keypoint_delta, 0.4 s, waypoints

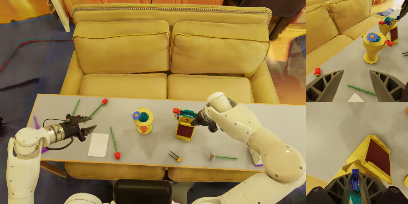R 230 1078 451, -9 98 18, -90 0 -44, 7. L -298 983 397, 66 57 49, 60 0 -80, 44. Camera 1450, -1 89 46, 100 1 0

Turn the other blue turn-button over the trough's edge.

R485499496522500493530500520 L500500500
